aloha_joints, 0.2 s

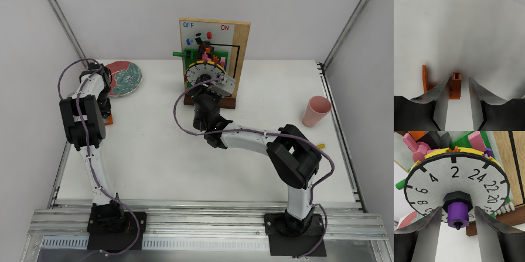R joints 50 111 72 41 59 28, 430 3 251, 99 -14 2, -11 -86 -50, 50. L joints 10 132 105 -60 -29 -97, 446 436 24, -4 48 -88, 95 29 12, 27. Camera -169 18 962, 49 2 -87, 1 -100 -1
[0.176, 2.298, 1.838, -1.054, -0.498, -1.690, 0.30, 0.874, 1.935, 1.263, 0.708, 1.023, 0.482, 0.55]

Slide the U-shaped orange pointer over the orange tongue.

[0.176, 2.300, 1.832, -1.052, -0.511, -1.696, 0.31, 0.874, 1.935, 1.263, 0.708, 1.023, 0.482, 0.55]
